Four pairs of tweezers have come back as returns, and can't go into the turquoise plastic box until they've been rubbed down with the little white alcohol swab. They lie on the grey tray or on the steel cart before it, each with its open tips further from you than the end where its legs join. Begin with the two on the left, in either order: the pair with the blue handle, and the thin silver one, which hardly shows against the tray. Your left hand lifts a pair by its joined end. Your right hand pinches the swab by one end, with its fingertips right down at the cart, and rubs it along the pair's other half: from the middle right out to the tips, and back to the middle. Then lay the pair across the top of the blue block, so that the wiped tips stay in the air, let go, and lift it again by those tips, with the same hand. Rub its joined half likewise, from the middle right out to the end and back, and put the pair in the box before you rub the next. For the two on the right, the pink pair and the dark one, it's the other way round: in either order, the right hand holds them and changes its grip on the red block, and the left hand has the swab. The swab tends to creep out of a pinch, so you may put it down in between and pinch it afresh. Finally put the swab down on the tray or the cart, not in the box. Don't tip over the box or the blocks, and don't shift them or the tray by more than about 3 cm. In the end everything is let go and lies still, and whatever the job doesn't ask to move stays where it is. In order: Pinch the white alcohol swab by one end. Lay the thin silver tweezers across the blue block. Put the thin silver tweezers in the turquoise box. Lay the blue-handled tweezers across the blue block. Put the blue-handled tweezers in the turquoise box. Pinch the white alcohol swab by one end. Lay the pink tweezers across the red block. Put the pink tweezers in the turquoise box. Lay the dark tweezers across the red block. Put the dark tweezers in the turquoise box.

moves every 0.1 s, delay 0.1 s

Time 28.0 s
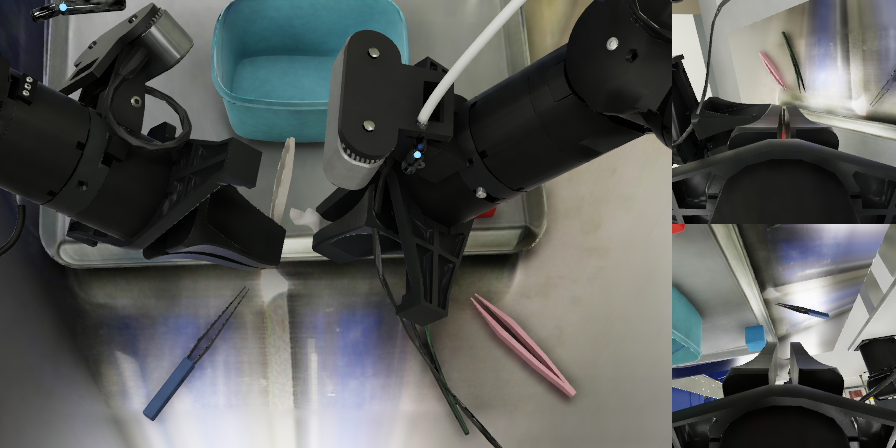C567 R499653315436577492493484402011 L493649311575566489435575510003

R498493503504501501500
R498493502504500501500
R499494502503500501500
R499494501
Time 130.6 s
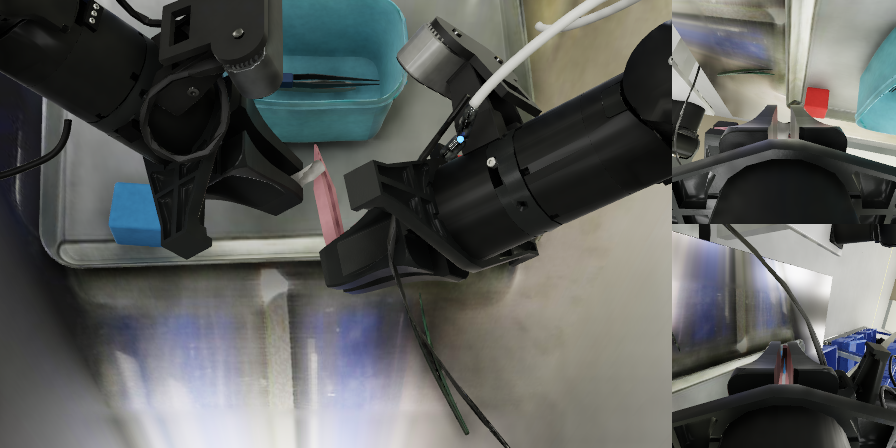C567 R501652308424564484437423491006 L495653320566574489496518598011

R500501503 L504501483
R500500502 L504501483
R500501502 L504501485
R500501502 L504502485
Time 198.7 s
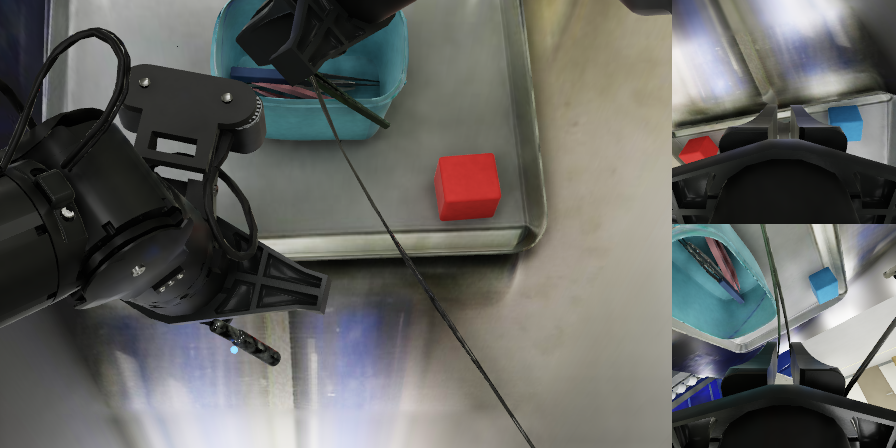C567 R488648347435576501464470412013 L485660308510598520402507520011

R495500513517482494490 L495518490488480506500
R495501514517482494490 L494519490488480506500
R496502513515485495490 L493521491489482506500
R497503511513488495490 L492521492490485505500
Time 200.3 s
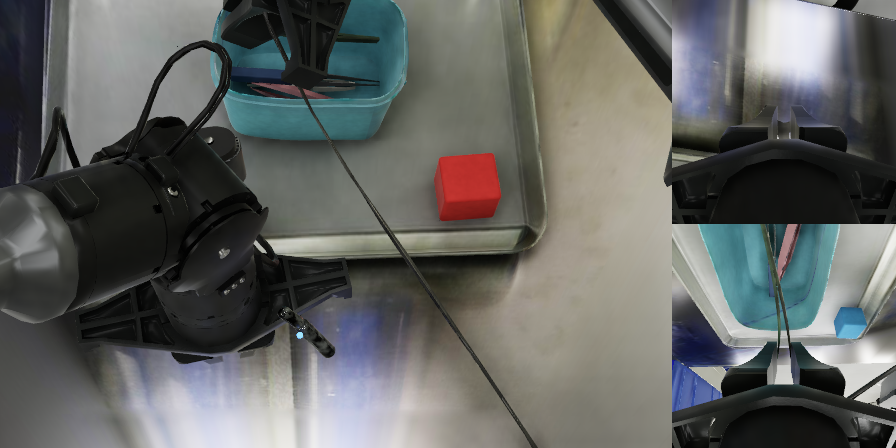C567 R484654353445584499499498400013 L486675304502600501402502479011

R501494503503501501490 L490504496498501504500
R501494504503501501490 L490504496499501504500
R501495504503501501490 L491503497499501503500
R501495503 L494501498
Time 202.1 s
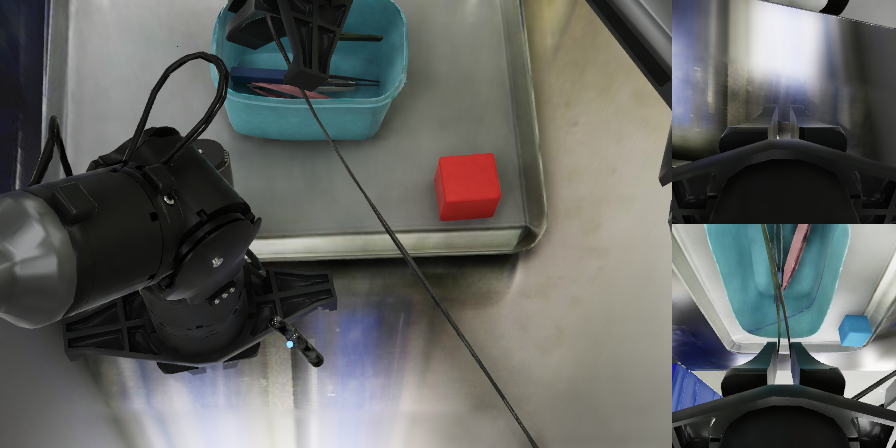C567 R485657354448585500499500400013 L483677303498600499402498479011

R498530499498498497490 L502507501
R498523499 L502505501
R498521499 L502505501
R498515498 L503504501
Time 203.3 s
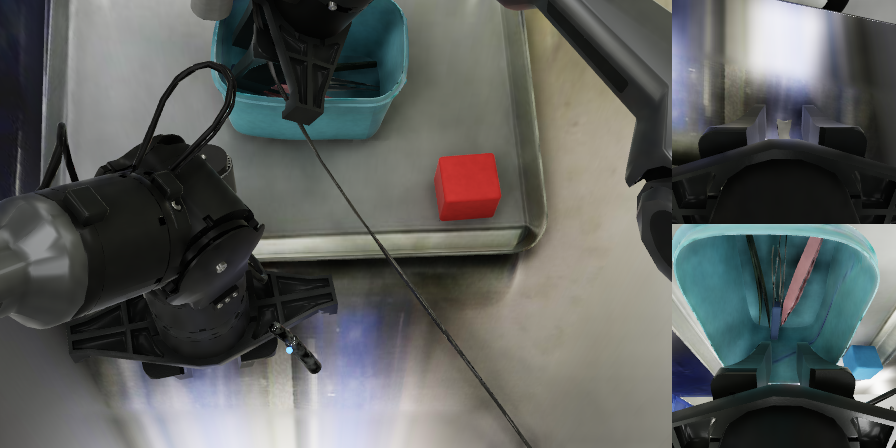C567 R484669354451587498500498400024 L483680303498600499402498479031

R501487498500500501500 L500489499
R501473498501501502500 L499478499
R518463490501501502509 L489464500
R533455484501501501509 L478454500
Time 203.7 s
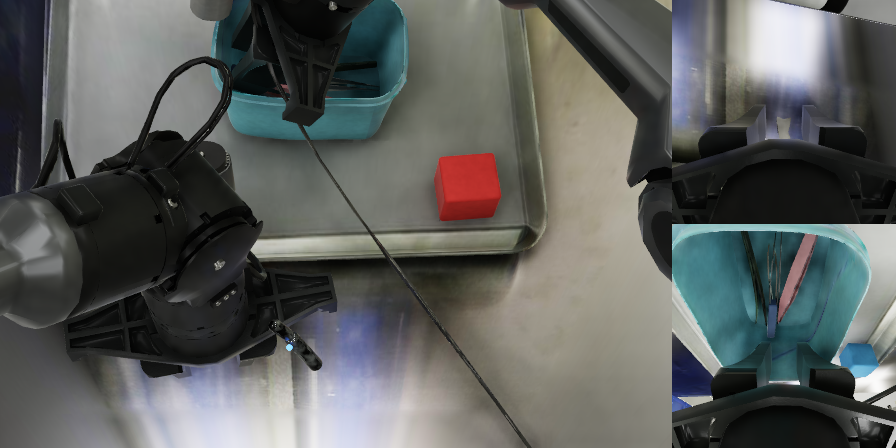C567 R484668353451587497501497400024 L483679303498600499402498479031

R539465481500500500505 L472461500
R538479485 L472472501
R531491487 L476483500
R524496489 L479489498
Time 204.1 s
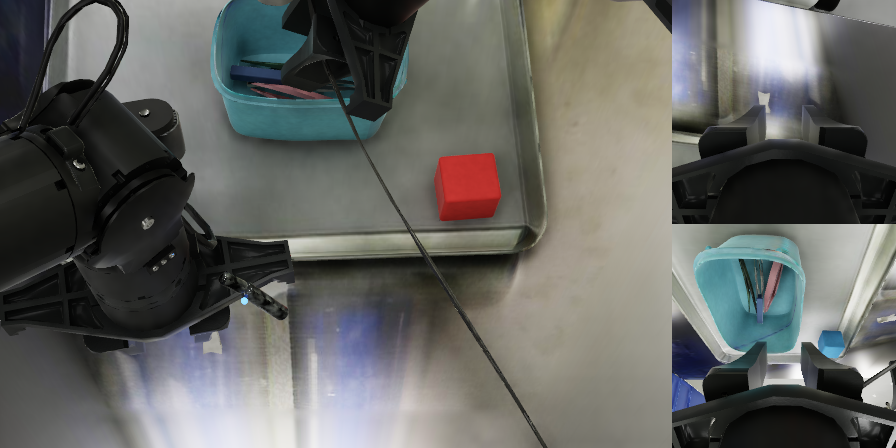C567 R495655347450586498501499400032 L476665303500600500402500480031

R519497492499500499500 L482492498
R515497496 L487494498
R513498497 L489495498
R512500496 L490495498
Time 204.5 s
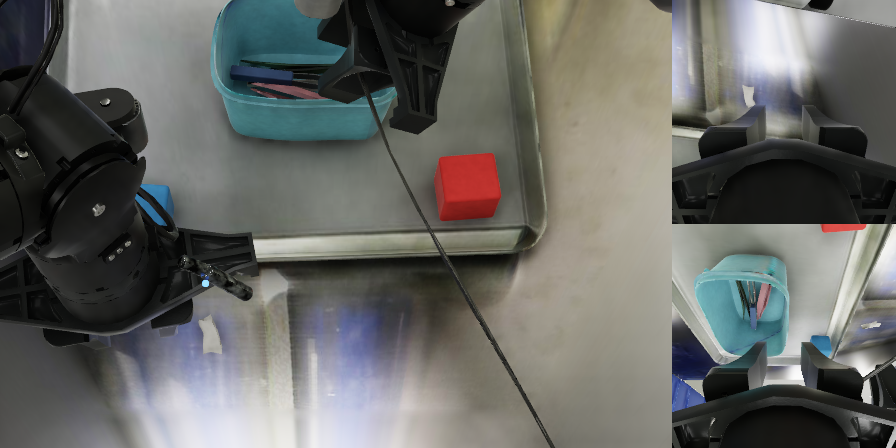C567 R500653344450587498501499400032 L472663303500600500402500480031

R512501496 L490496498
R512501496 L490496498
R512501496498501499500 L490496498
R511501496 L490496498
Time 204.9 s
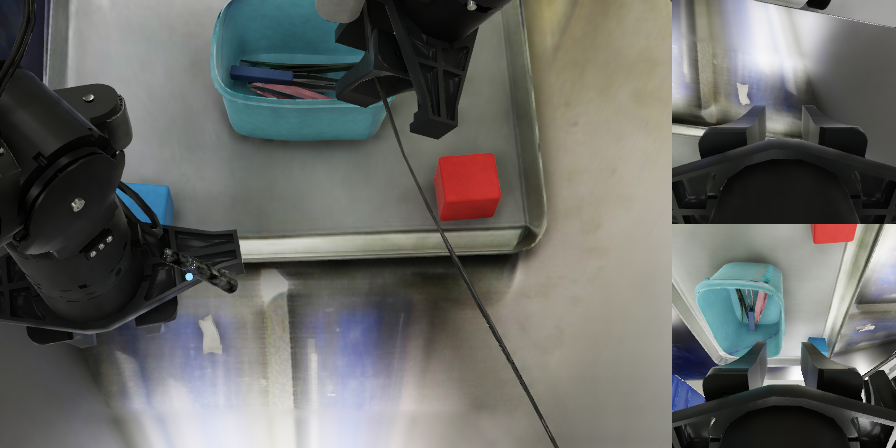C567 R503652343450587499501499400032 L470662303500600500402500480031

R508502497 L492498498
R506503499 L494499498
R505504499 L496500498
R504504499 L496500499
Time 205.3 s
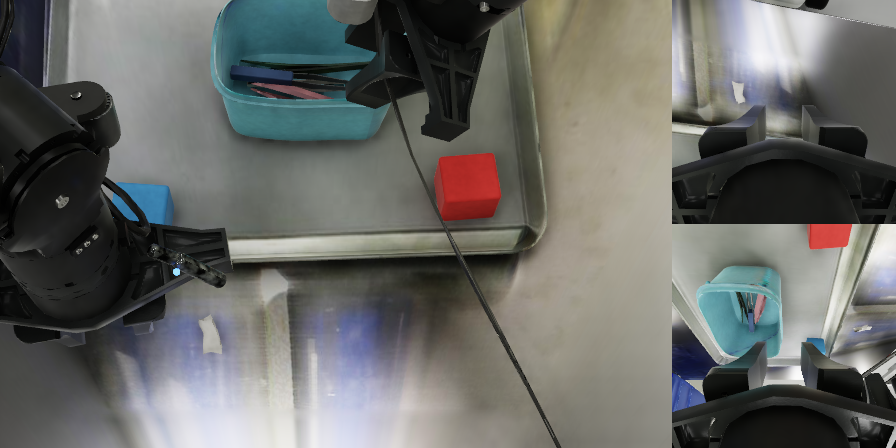C567 R504651343450587499501499400032 L468661303500600500402500480031

R504504499 L497499499
R504504499 L497499499
R503504500
R502503500
R501503500
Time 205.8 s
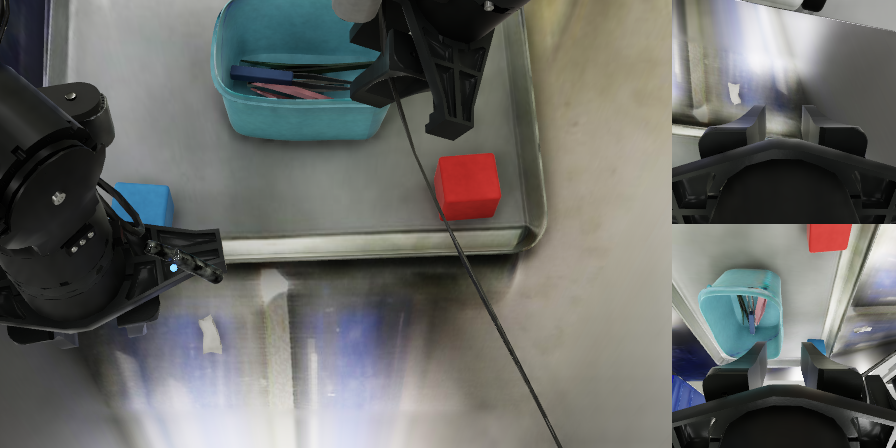C567 R505651343450587499500499400032 L467661303499600499402499480031

R500502500
R500502500
R500502500
hold
hold
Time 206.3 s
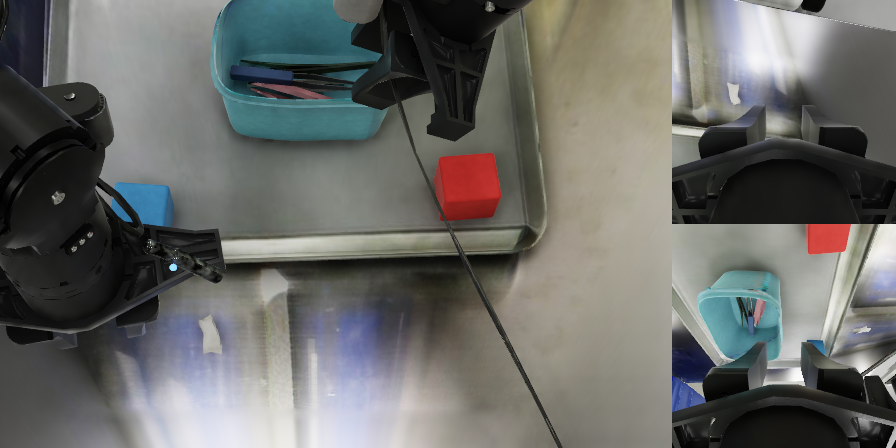C567 R505652343451587498500498400032 L467661303499600499402499480031

hold
hold
hold
hold
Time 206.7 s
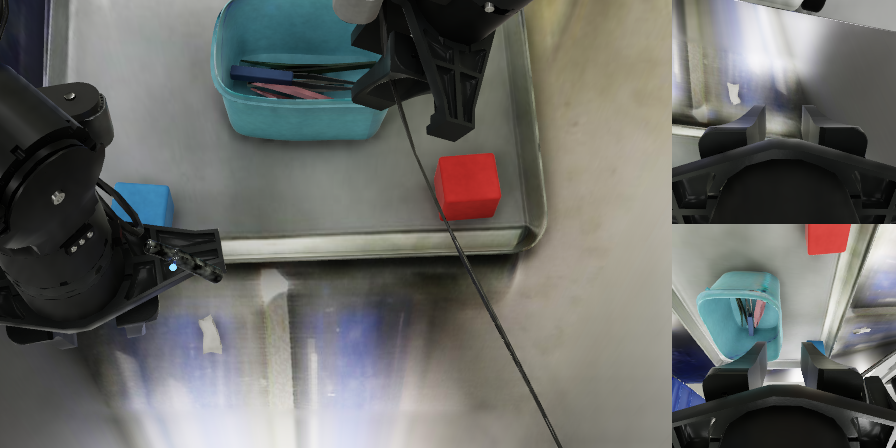C567 R505652343451587498500498400032 L467661303499600499402499480031

hold
hold
hold
hold
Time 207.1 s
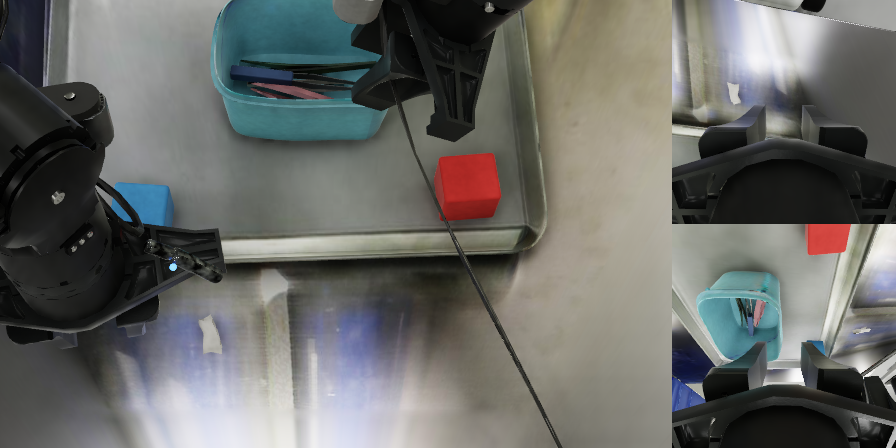C567 R505652343451587498500498400032 L467661303499600499402499480031

hold
hold
hold
hold
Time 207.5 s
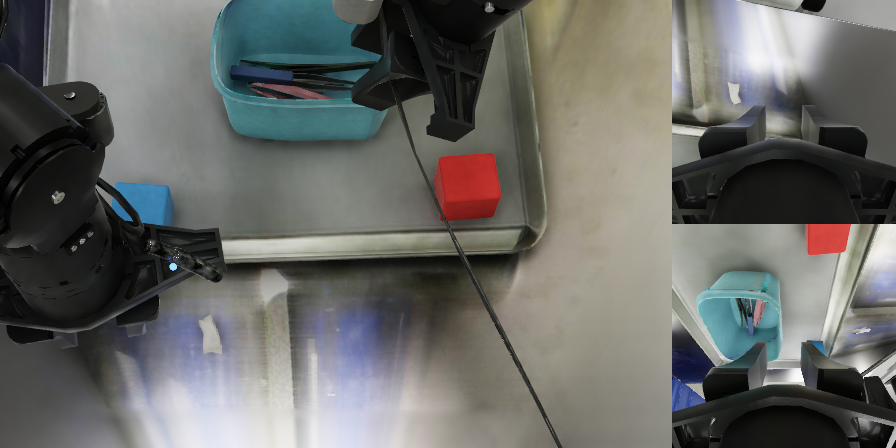C567 R505652343451587498500498400032 L467661303499600499402499480031

done
